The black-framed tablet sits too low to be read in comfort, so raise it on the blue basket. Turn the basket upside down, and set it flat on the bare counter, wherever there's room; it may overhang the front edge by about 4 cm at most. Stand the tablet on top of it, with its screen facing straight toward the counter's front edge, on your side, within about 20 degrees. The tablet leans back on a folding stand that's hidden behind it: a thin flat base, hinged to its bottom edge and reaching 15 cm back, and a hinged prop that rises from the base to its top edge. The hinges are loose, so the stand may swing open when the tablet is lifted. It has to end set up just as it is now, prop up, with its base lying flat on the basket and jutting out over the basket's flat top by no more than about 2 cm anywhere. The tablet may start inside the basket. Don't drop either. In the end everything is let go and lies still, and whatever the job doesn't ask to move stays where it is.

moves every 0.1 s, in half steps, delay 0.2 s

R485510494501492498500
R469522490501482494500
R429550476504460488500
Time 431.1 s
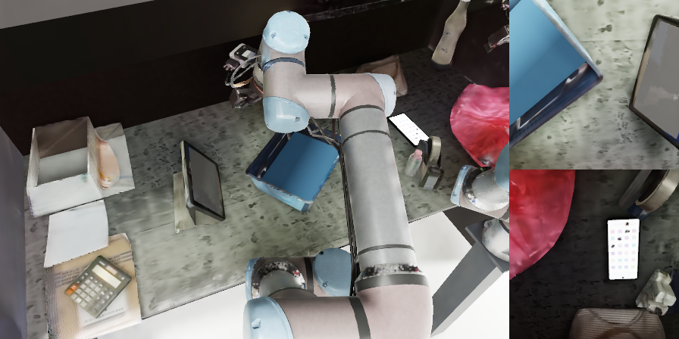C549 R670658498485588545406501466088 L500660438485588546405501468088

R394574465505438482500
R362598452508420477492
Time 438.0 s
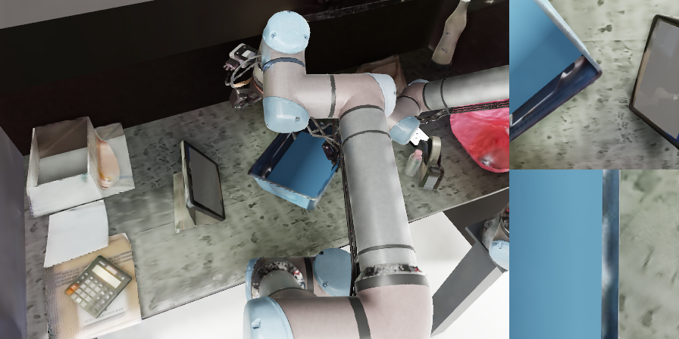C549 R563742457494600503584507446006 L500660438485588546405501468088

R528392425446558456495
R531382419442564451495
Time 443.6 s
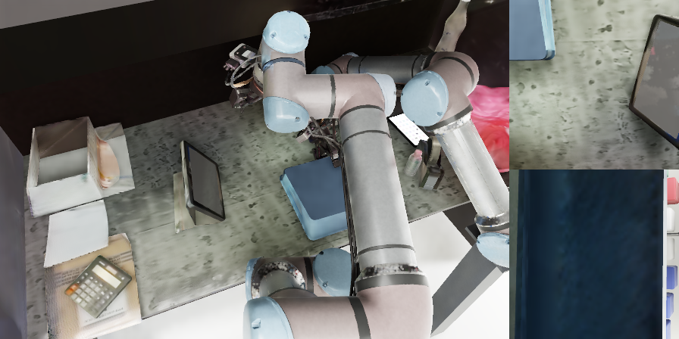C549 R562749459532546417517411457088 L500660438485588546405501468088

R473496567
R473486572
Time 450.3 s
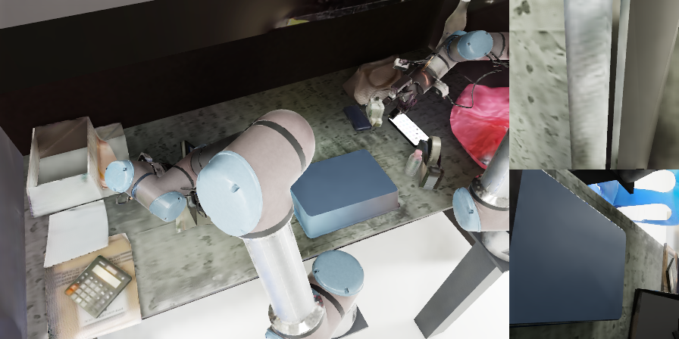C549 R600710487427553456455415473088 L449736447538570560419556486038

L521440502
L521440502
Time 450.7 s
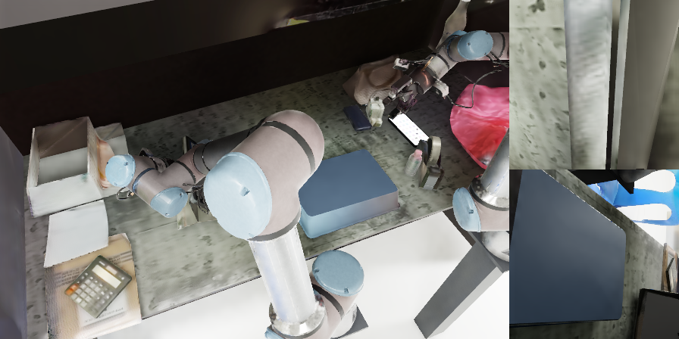C549 R600709487427553456455415473088 L451730447538570560418556486038

L506480501
L502488501
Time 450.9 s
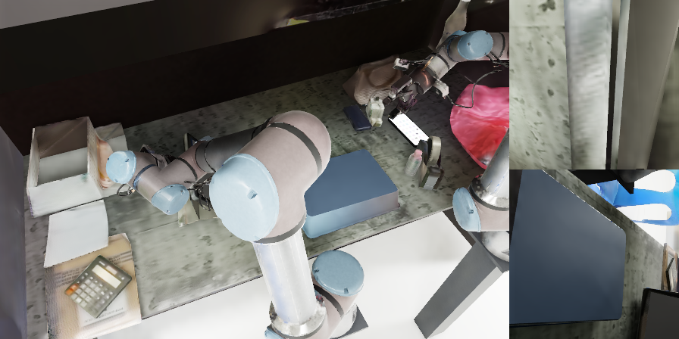C549 R600709487427553456455415473088 L452728447538570560418556486038

L502492501
L500494500
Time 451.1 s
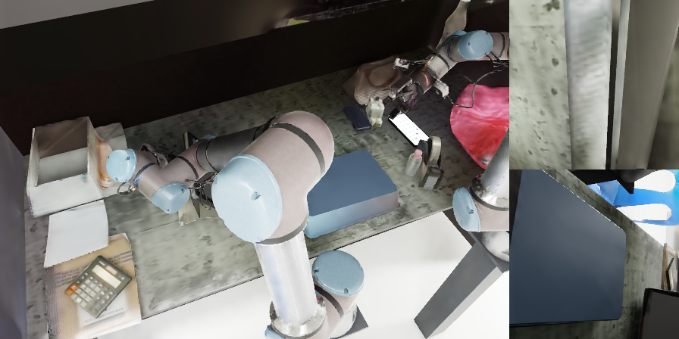C549 R600709487427553456455415473088 L452727447538570560418556486038

L500494500
L500496500
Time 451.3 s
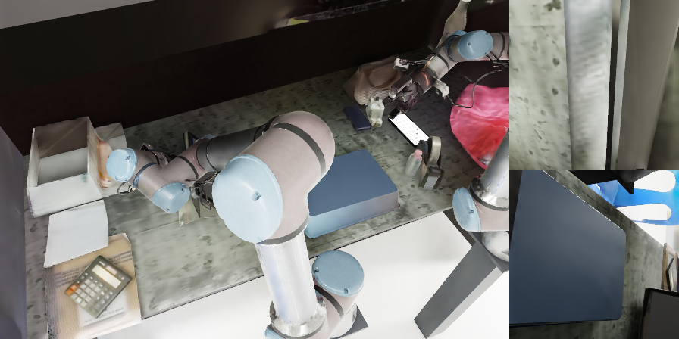C549 R600709487427553456455415473088 L452727447538570560418556486038

hold
hold
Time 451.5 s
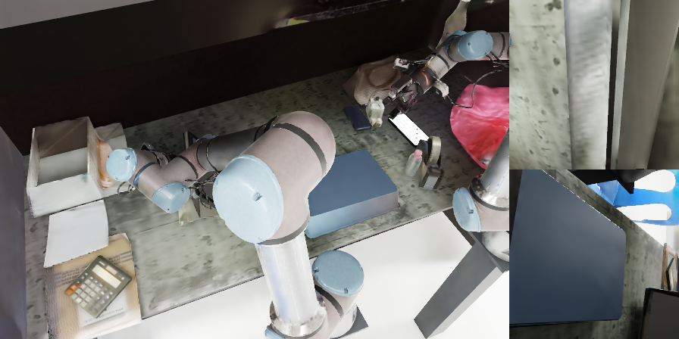C549 R600709487427553456455415473088 L452727447538570560418556486038

hold
hold
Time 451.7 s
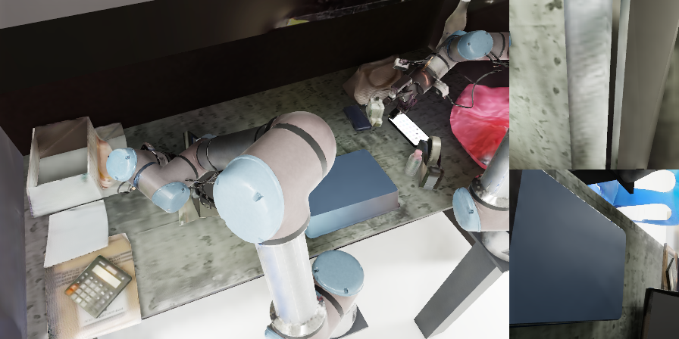C549 R600709487427553456455415473088 L452726447538570560418556486038

hold
L517494502500506500490
L533486502500512500490
L581468504500528500490
L622452508500542500490
L661438508500556500490
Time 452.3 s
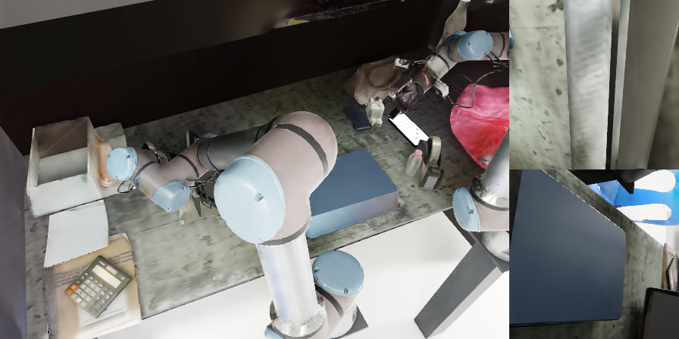C549 R600709487427553456455415473088 L455725448540570559418556489038

L688430509500564500490
L704434508500570500490
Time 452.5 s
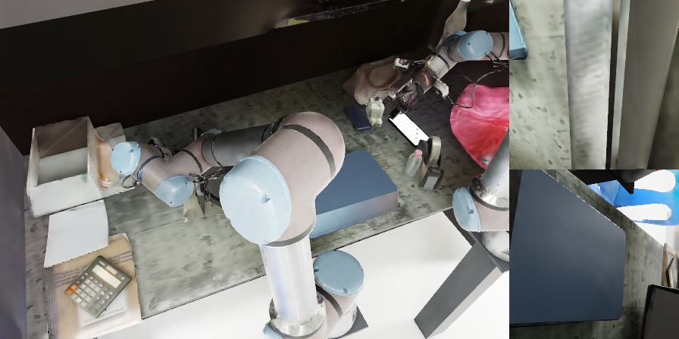C549 R600709487427553456455415473088 L462722448545570555417556497038

L713442508500572500490
L717460508500574500490
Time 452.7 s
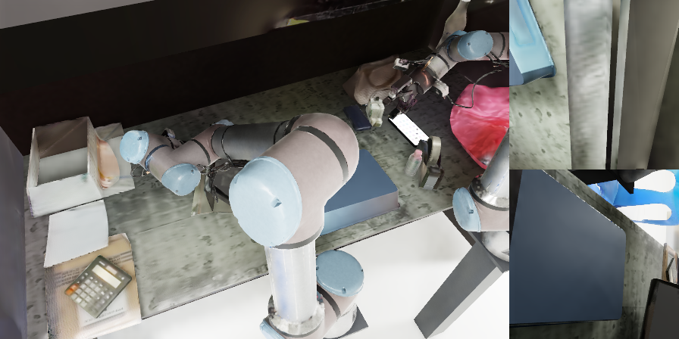C549 R600709487427553456455415473088 L474718449552570548417556508038

L720476507498576499490
L721490506498578499490
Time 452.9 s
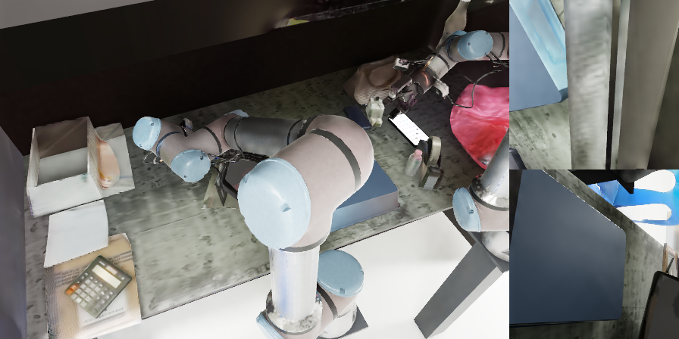C549 R600709487427553456455415473088 L487714450559570540420556521038

L721496506498578499490
L722500504500578500490
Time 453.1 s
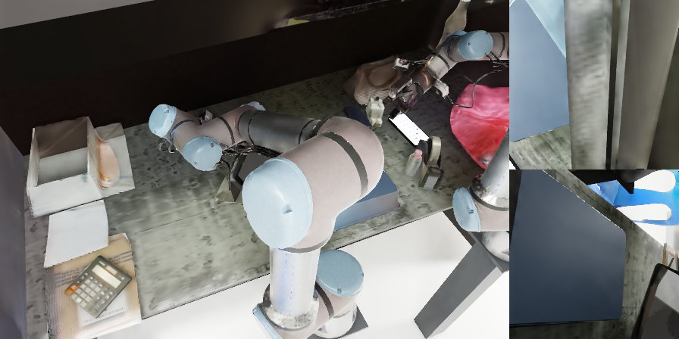C549 R600709487427553456455415473088 L500713451565570530424556533038

L722500504500578500490
L719502505500576500490
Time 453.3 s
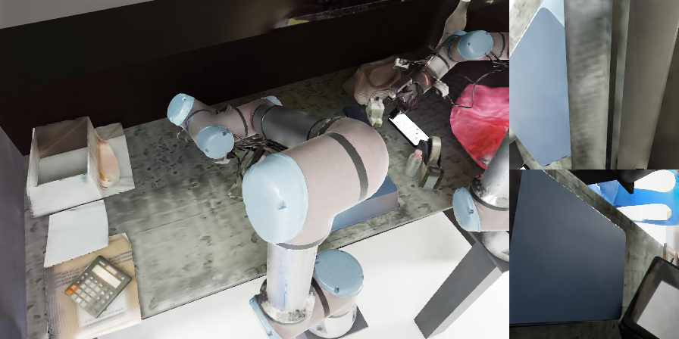C549 R600709487427553456455415473088 L513713451569570519431556545038

L715504505500574500490
L697506504500568500490
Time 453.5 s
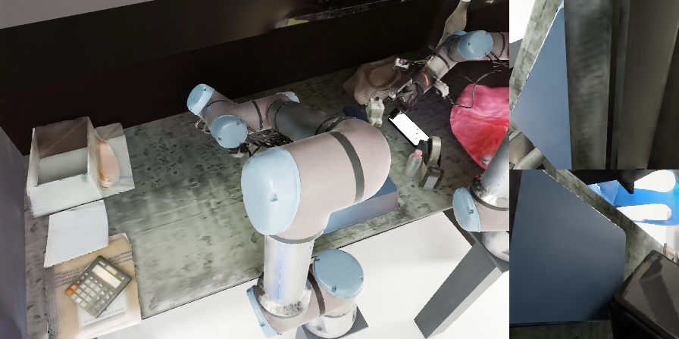C549 R600709487427553456455415473088 L527713452571570508439556556038

L681506505500564500490
L658512504499556502490
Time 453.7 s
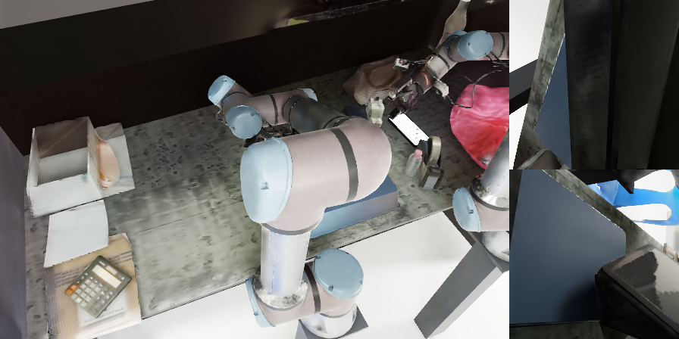C549 R600709487427553456455415473088 L540713452571570497448556565038

L642514505499550502490
L614520503499540502490
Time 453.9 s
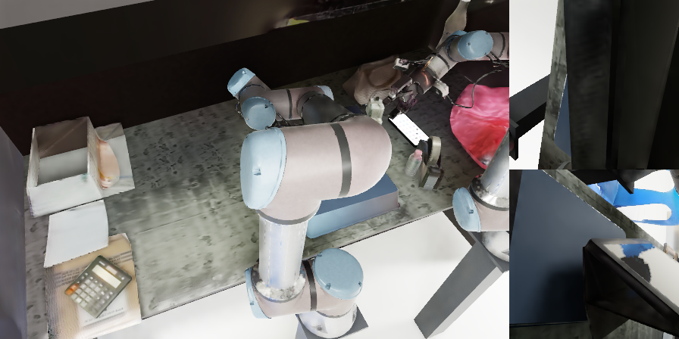C549 R600709487427553456455415473088 L550713453570570487457556571038

L589524502500532500490
L560530502500522500490
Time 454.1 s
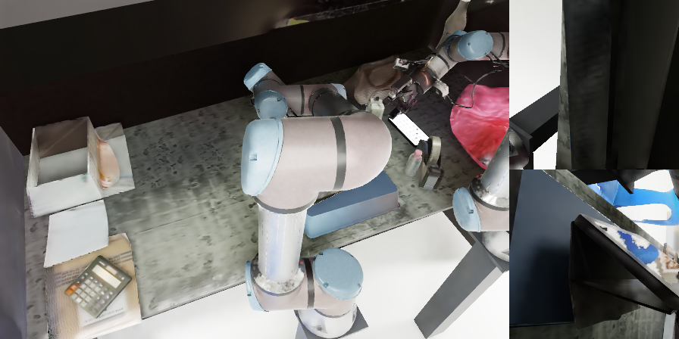C549 R600709487427553456455415473088 L558714453569570480464556575038

L536536501500514500490
L520534501500508500490
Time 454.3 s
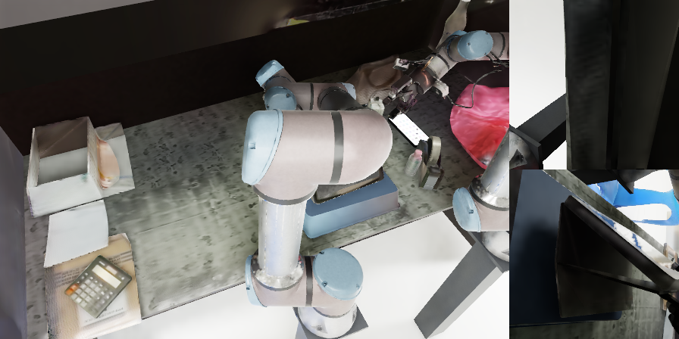C549 R600709487427553456455415473088 L563715453567570476469556577038

L509532500
L504526497
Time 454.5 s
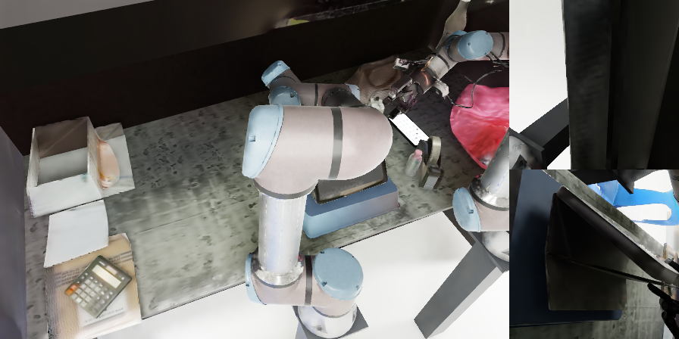C549 R600709487427553456455415473088 L565717453567570475471556578038

L501518498
L501512498
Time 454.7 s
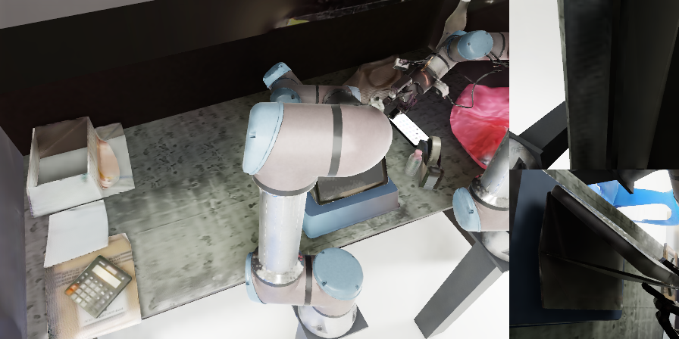C549 R600709487427553456455415473088 L566719453567570474471556578038

L501508498
L501506498
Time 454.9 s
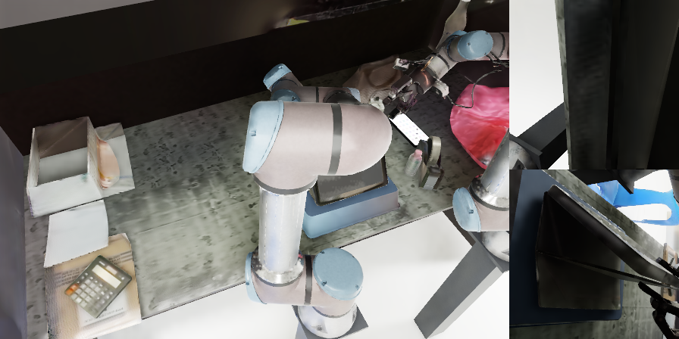C549 R600709487427553456455415473088 L566720453567570474472556578038

L501504498
hold
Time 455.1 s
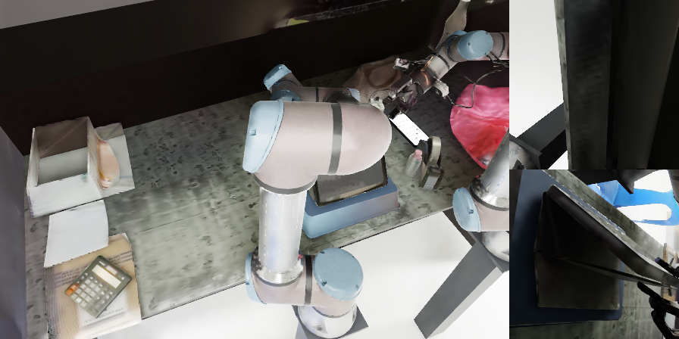C549 R600709487427553456455415473088 L566720453567570474472556578038

hold
hold
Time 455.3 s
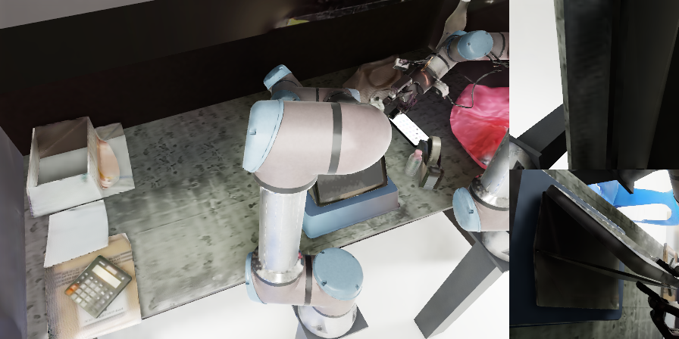C549 R600709487427553456455415473088 L566720453567570474472556578038

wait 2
L499498502500500500528
L499498502500500500528
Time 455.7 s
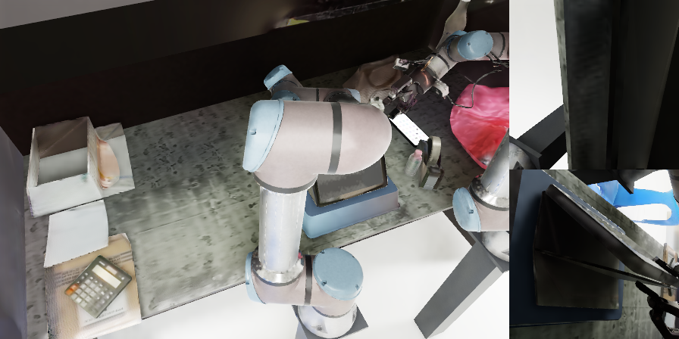C549 R600709487427553456455415473088 L566720453566570474472556578038

L497498501500500500528
L497498501500500500528
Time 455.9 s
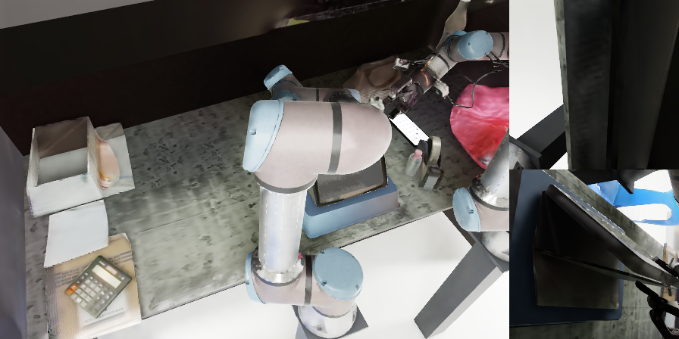C549 R600709487427553456455415473088 L566720453566570474472556578038

L486484501500500500529
L473472499500500500513
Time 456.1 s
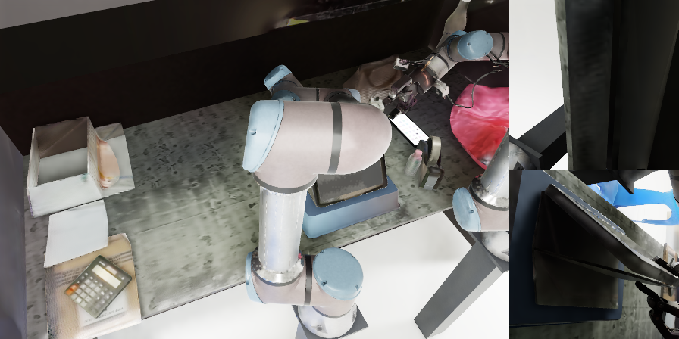C549 R600709487427553456455415473088 L566720453566570474472556578056

L448448495500500500507
L429428494500500500507
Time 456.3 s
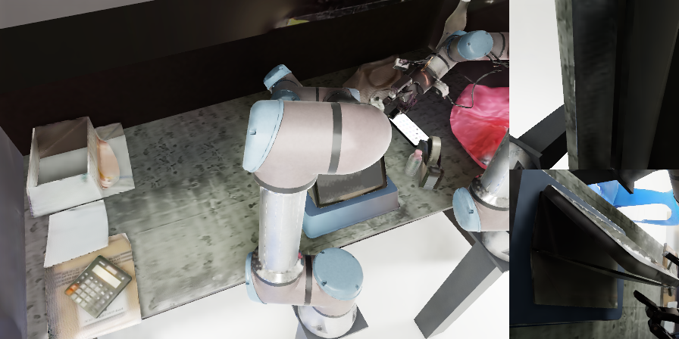C549 R600709487427553456455415473088 L565720453566570474472556578066

L425426492500500500508
L427428493500500500507
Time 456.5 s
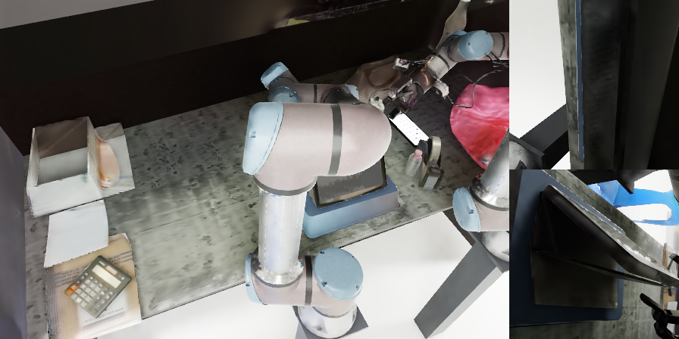C549 R600709487427553456455415473088 L562716453567570474472557577069

L448448495
L466466496
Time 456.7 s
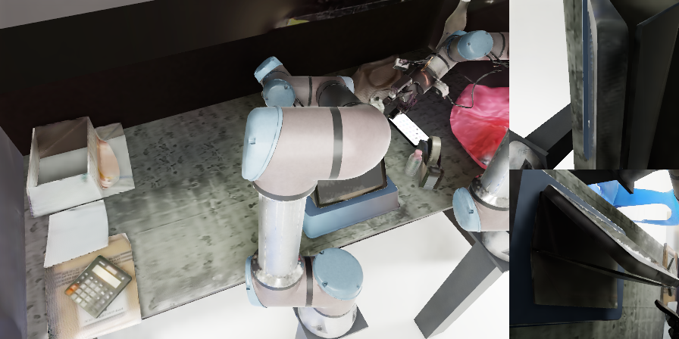C549 R600709487427553456455415473088 L557711453567570473472557577073

L481482497
L490492497
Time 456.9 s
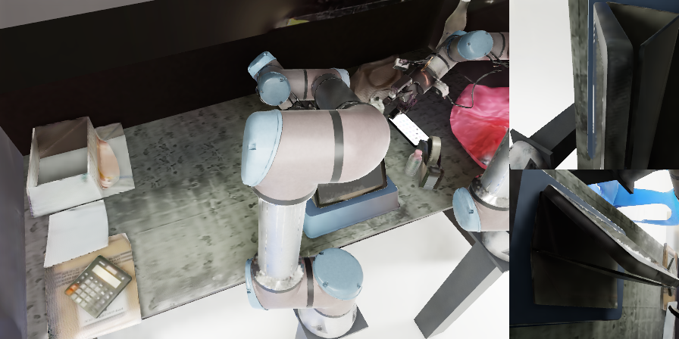C549 R600709487427553456455415473088 L554708452567570473472557577075

L496496498
hold
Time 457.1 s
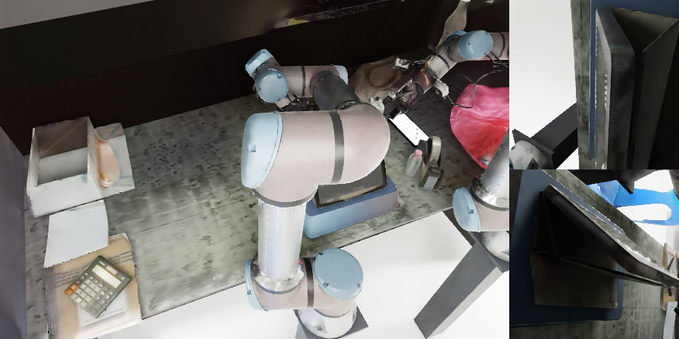C549 R600709487427553456455415473088 L553707452567570473472557577075

hold
hold
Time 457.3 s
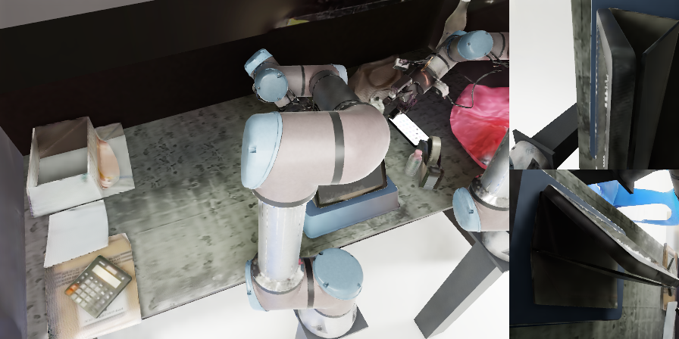C549 R600709487427553456455415473088 L553707452567570473472557577075

hold
hold
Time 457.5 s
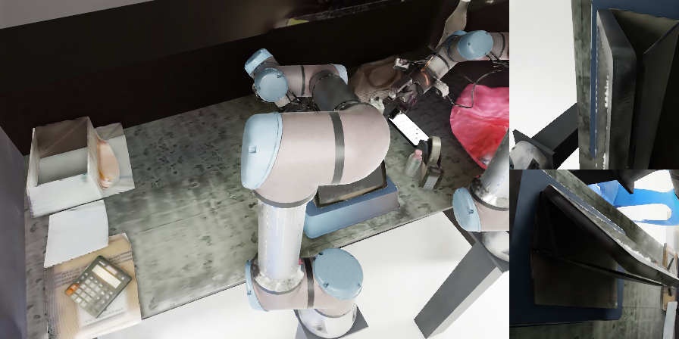C549 R600709487427553456455415473088 L553707452567570474472557577075

hold
hold
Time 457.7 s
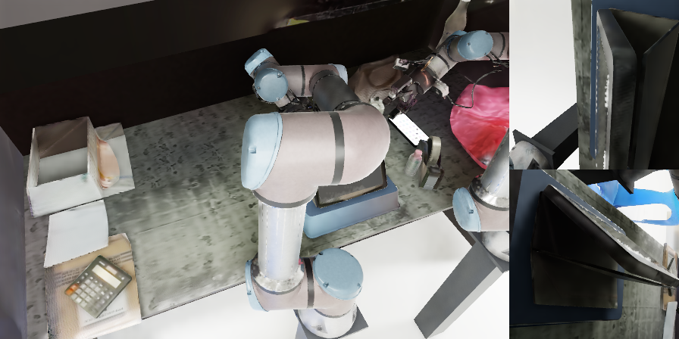C549 R600709487427553456455415473088 L553707452567570474472556577075

hold
hold
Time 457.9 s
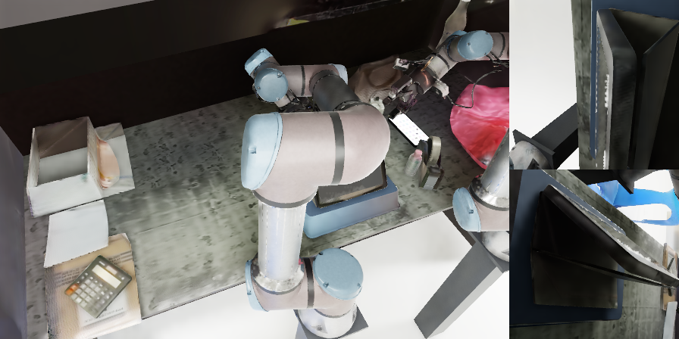C549 R600709487427553456455415473088 L553707452567570474472556578075

hold
hold
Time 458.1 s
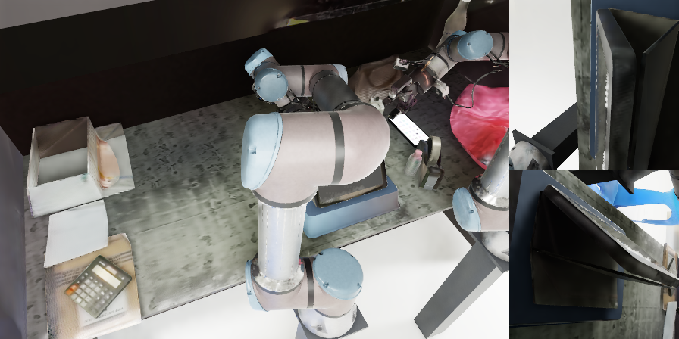C549 R600709487427553456455415473088 L553707452567570474472556578075

hold
hold
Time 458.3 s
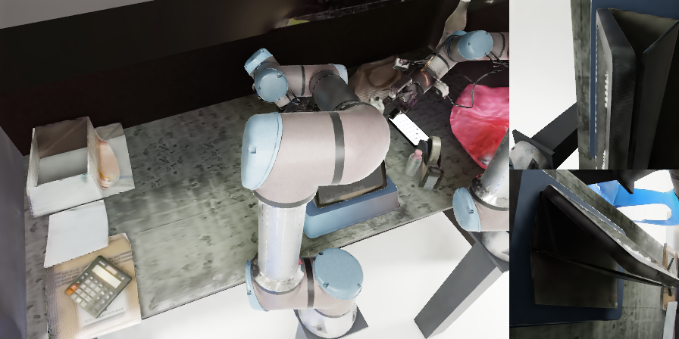C549 R600709487427553456455415473088 L553707452567570474472556578075

hold
hold
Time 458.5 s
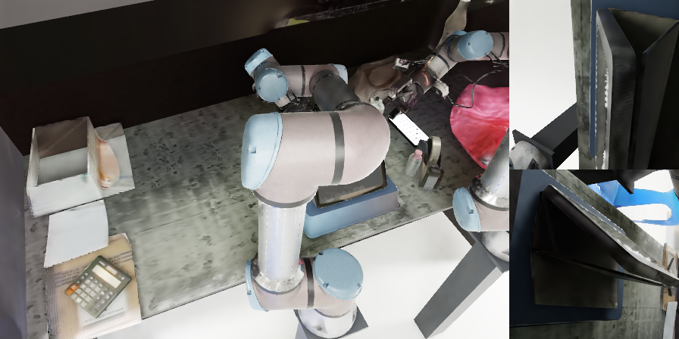C549 R600709487427553456455415473088 L553707452567570474472556578075

done
